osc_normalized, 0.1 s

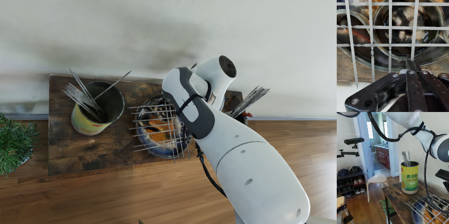R 672 -208 85, 4 1 -100, -7 100 1, 3. Camera 447 197 769, 20 -51 -84, -12 -86 49

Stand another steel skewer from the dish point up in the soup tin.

[-0.020, 0.043, 0.162, 0.069, -0.028, 0.075, 1.00]
